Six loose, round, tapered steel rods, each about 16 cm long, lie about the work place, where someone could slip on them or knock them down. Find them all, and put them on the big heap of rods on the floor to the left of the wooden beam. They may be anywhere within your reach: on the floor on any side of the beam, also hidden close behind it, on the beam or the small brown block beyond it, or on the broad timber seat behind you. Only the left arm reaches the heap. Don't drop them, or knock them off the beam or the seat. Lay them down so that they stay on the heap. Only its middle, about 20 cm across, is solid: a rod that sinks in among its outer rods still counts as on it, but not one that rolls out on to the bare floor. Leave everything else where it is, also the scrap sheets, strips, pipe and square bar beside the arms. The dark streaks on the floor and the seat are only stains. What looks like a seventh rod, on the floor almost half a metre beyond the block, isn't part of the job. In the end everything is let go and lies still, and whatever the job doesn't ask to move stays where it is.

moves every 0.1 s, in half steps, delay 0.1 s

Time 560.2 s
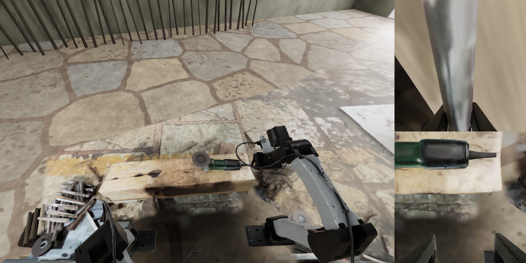C549 R569663340483594528598516506048 L485703231497600503470502405019

L502468582492460501490
L506468579490462499490
L506468579490464499490
L504470579490466497490
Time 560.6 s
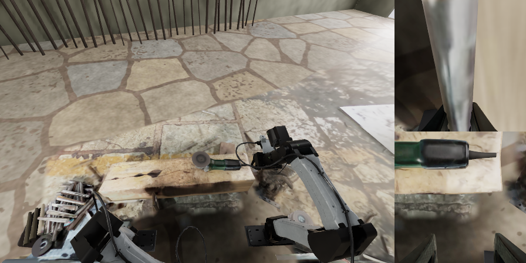C549 R569663340483594528598516506048 L486700246495600502490501401019

L502472578490466497490
L498474578492468497490
L496474580492470497490
L496474580492470497490
